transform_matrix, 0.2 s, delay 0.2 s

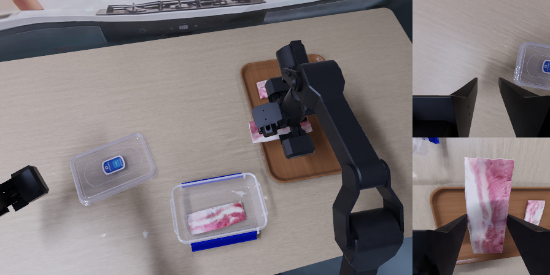R 449 -258 105, 13 -2 -99, 99 -4 13, 55. L 397 359 141, 29 10 -95, 34 -94 1, 30. Camera 153 8 779, 42 -11 -90, -24 -97 1
right matrix: 0.042 0.990 0.132 0.449 0.999 -0.039 -0.024 -0.258 -0.019 0.133 -0.991 0.105; gripper: 0.055
left matrix: 0.894 0.339 0.293 0.397 0.325 -0.941 0.096 0.359 0.309 0.009 -0.951 0.141; gripper: 0.030

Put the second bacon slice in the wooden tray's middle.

right matrix: 0.077 0.979 0.191 0.500 0.997 -0.074 -0.022 -0.330 -0.007 0.192 -0.981 0.062; gripper: 0.050
left matrix: 0.894 0.340 0.293 0.397 0.326 -0.940 0.096 0.359 0.308 0.009 -0.951 0.141
